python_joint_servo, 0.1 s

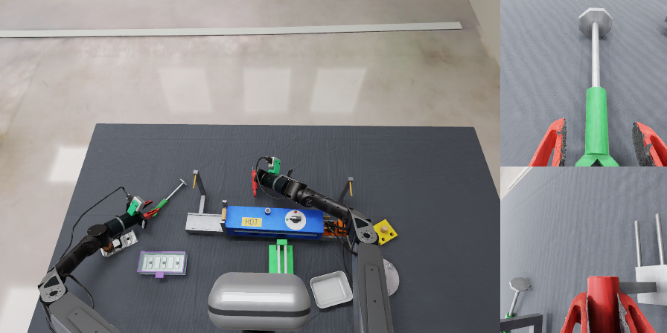R joints 21 166 -112 -40 -26 87, 654 1 98, 59 56 -58, -1 -71 -71, 18. L joints -8 121 -110 -86 23 107, 547 409 51, 65 -59 -49, -67 -74 0, 37. Camera 62 -3 1261, 48 2 -88, -1 -100 -2
right.servo_j([0.369, 2.900, -1.959, -0.697, -0.455, 1.527])
right.gripper.move(0.018)
left.servo_j([-0.144, 2.116, -1.912, -1.497, 0.410, 1.872])
left.gripper.move(0.037)

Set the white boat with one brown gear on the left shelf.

right.servo_j([0.372, 2.894, -1.948, -0.733, -0.454, 1.557])
right.gripper.move(0.000)
left.gripper.move(0.038)
